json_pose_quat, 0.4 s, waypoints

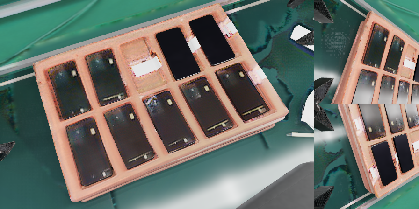R 438 -473 172, 20 45 -87, 91 -41 0, 108. L 501 268 169, 15 -56 -82, -97 -26 0, 108. Camera 152 56 839, 34 -17 -93, -45 -89 0
{"right": {"position": [0.438, -0.473, 0.172], "rotation": [0.138, -0.813, -0.524, -0.214], "gripper": 0.108}, "left": {"position": [0.501, 0.268, 0.169], "rotation": [0.183, 0.756, -0.581, 0.240], "gripper": 0.108}}

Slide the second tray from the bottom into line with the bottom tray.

{"done": true}
